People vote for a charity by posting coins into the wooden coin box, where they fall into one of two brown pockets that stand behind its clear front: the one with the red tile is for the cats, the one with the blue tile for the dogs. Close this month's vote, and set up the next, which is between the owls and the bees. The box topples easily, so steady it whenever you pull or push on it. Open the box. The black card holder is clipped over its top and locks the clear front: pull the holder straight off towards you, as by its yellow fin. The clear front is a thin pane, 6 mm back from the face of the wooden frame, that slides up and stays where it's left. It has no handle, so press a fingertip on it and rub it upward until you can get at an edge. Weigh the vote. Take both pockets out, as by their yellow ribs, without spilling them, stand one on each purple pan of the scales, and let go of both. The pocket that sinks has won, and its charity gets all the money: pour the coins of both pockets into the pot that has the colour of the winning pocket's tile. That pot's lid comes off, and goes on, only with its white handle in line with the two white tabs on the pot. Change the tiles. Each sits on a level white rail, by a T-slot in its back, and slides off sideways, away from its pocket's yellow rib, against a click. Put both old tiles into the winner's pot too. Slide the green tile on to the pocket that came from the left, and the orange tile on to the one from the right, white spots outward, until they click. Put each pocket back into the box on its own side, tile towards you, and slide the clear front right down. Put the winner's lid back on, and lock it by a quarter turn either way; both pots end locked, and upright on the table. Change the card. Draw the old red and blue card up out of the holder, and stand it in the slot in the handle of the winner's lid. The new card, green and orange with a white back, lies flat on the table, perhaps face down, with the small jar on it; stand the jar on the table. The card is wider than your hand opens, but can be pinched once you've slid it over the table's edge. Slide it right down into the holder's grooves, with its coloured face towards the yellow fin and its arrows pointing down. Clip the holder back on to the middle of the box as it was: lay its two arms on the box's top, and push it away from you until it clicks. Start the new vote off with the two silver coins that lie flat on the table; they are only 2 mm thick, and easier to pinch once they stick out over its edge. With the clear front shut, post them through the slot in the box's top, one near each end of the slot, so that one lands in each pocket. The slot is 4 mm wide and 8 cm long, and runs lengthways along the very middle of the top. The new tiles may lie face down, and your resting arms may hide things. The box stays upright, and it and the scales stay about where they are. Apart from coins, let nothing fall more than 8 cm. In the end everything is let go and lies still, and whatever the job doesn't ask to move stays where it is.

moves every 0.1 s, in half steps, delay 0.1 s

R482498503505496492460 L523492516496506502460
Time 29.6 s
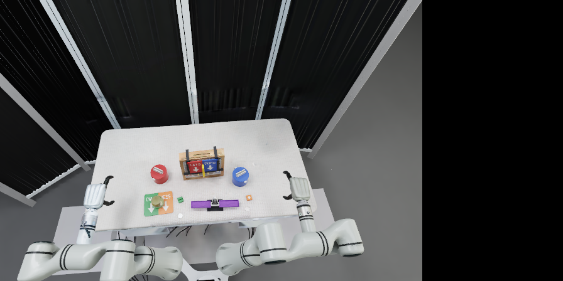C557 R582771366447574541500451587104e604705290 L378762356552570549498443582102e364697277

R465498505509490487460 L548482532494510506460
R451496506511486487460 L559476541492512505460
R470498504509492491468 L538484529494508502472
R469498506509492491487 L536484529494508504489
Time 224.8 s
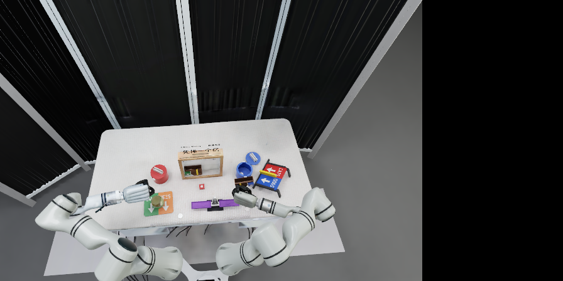C557 R533782371499559580401512490007e592708320 L417767362507585552599500487019e374688310

R559484539504496478499
R559484539504494478499
R557484539504494478499
R555486540506494476499
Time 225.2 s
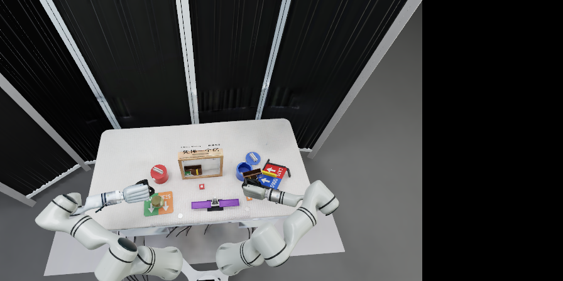C557 R545779379506557582405527488007e592700323 L417767362507585552599500487019e374688310

R557488541506494474499
R546490534504496478499
R539500537504494474499
R537512543504494470499
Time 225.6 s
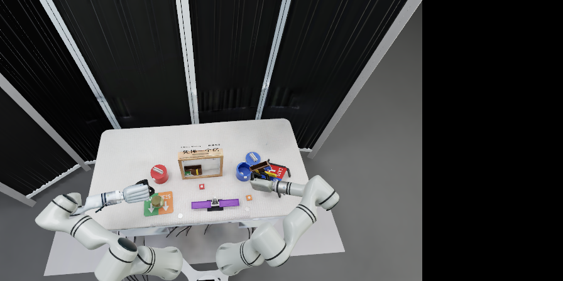C557 R554778387512553584411544485007e590695325 L417767362507585552599500487019e374688310

R524508530504496480499
R510516521502496480499
R506526523502494476499
R504524526504494478499
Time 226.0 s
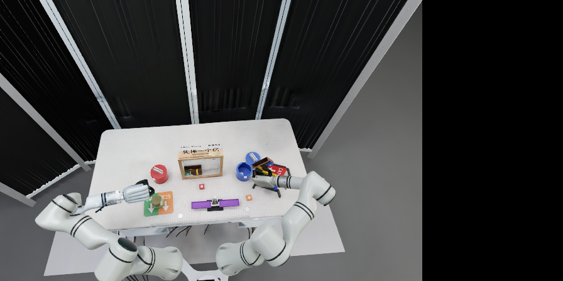C557 R558781394518549585420558484007e587693328 L417767362507585552599500487019e374688310

R500522520503496482499
R499518514501498486499
R499516510501498490499
R499514508501498490499
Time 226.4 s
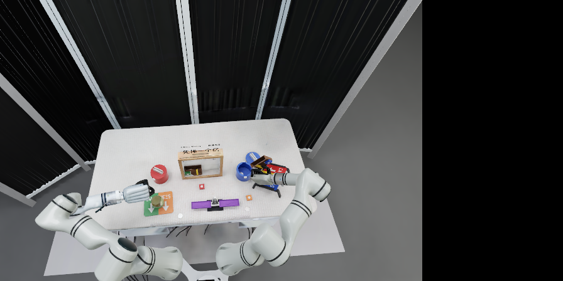C557 R558785397521545587427566484007e584693331 L417767362507585552599500487019e374688310

R501514508501498490499
R499510508501498492499
R501512508501498492499
R502508506500498494499
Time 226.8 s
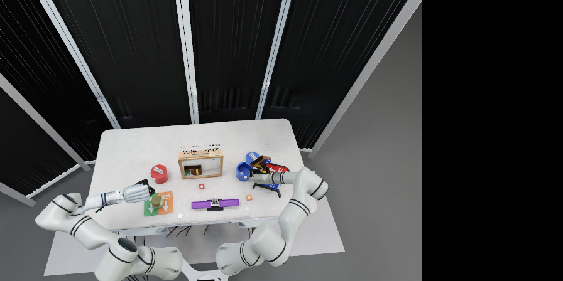C557 R558787399523543587431571483007e582693332 L417767362507585552599500487019e374688310

R500504502
hold
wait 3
R500498506505490488499
R495496514510478479499
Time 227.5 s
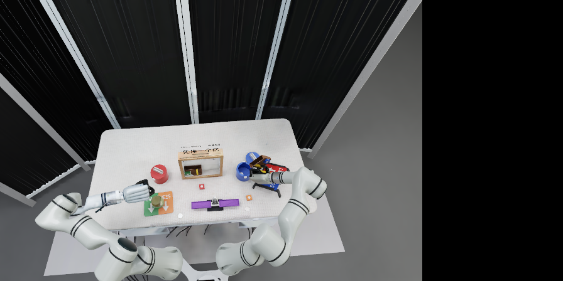C557 R558788400522541589435574482007e581693334 L417767362507585552599500487019e374688310

R495492518510474475499
R495492518510474475499
R495492518512474475499
R497492518512474475499
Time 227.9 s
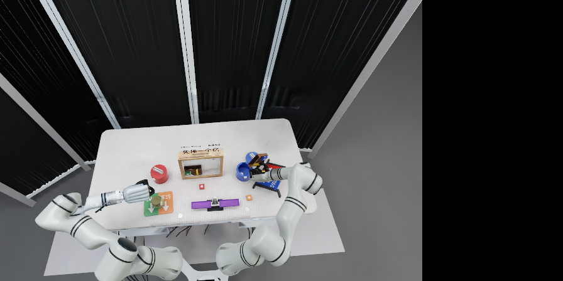C557 R556787403510531595453585477007e577691336 L417767362507585552599500487019e374688310

R495492516512474477499
R493490515512474481499
R491492513511476485499
R487496511513476487499
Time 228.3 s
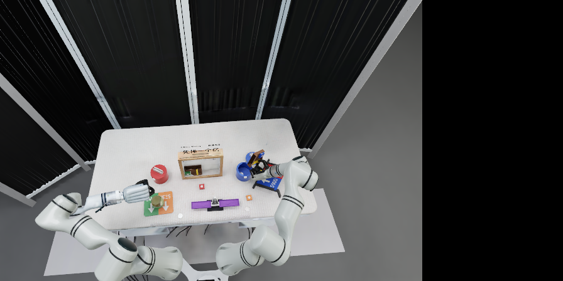C557 R555785406496522598470593478007e574689338 L417767362507585552599500487019e374688310

R485496509513476489499
R487494509513476489499
R487494509513474489499
R487496509513476489499
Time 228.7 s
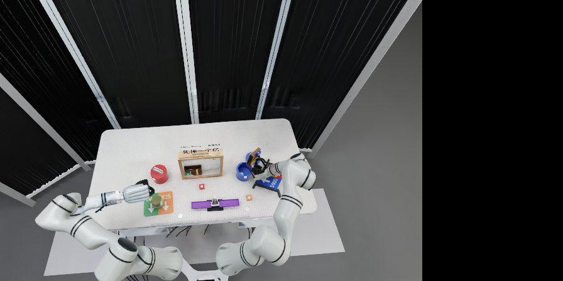C557 R552784408480513597482597483007e572691339 L417767362507585552599500487019e374688310

R485496509511476491499
R485494511511476491499
R485494509513474489499
R485496507513476489499
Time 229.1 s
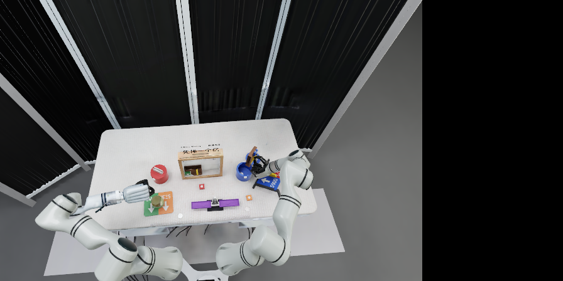C557 R550783410463507593493599490007e571692340 L417767362507585552599500487019e374688310

R485494507511478487499
R486492505511478485499
R486492503511476485499
R488492501511478483499
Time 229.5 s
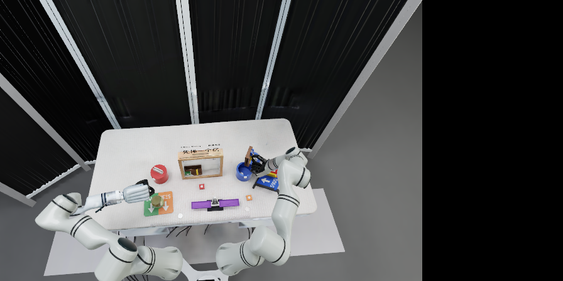C557 R546782410448504585504600497007e569691341 L417767362507585552599500487019e374688310

R488492503511478483499
R488490503511478483499
R488492501511480483499
R488490501511480483499
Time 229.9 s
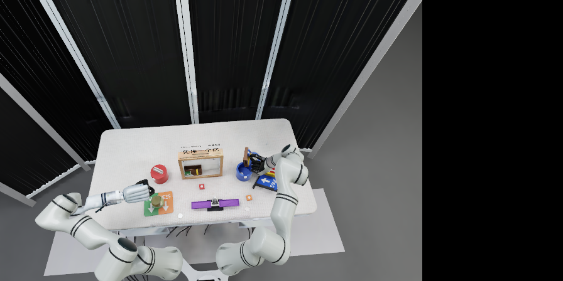C557 R543781411436505576516598507007e566687342 L417767362507585552599500487019e374688310

R488490501511478483499
R488490503513478483499
R488492499515478489499
R490492497514478495499
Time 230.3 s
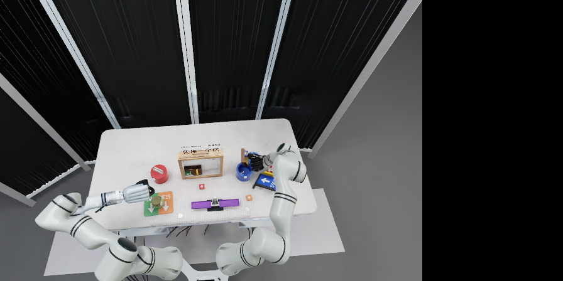C557 R540779410424506565524595520007e564684342 L417767362507585552599500487019e374688310

R494494496516480499499e514502495
R496494494518480501499e521506492
R496494494516482505499
R496494494518480505499
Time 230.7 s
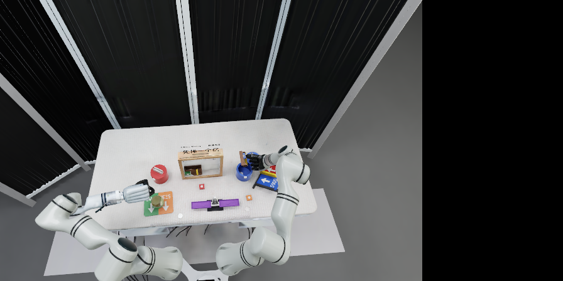C557 R538778409414499551519592535007e568685340 L417767362507585552599500487019e374688310

R496494494518480505499
R498492494518482505499
R499492492519482508499
R499494488519484510499
